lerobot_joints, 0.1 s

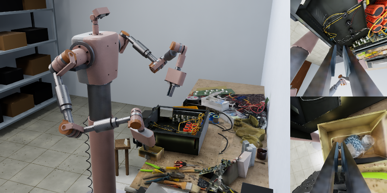R joints 129 -60 -110 -79 62 99 -51, 457 -322 46, 4 42 -91, 93 -34 -12, 5. L joints -149 -105 135 -66 -56 107 -117, 495 4 261, -21 -30 -93, 81 -59 1, 12. Camera 941 -1678 879, -32 88 -34, 94 34 0
{"right_j1.pos": 128.5, "right_j2.pos": -59.6, "right_j3.pos": -110.5, "right_j4.pos": -78.6, "right_j5.pos": 62.0, "right_j6.pos": 99.3, "right_j7.pos": -51.3, "right_grip.pos": 6, "left_j1.pos": -149.0, "left_j2.pos": -105.3, "left_j3.pos": 134.9, "left_j4.pos": -66.0, "left_j5.pos": -56.0, "left_j6.pos": 107.4, "left_j7.pos": -116.6, "left_grip.pos": 16}

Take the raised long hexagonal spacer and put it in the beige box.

{"right_j1.pos": 128.5, "right_j2.pos": -59.6, "right_j3.pos": -110.5, "right_j4.pos": -78.6, "right_j5.pos": 62.1, "right_j6.pos": 99.3, "right_j7.pos": -51.3, "right_grip.pos": 2, "left_j1.pos": -148.7, "left_j2.pos": -105.3, "left_j3.pos": 135.0, "left_j4.pos": -66.2, "left_j5.pos": -55.9, "left_j6.pos": 107.2, "left_j7.pos": -116.8, "left_grip.pos": 15}
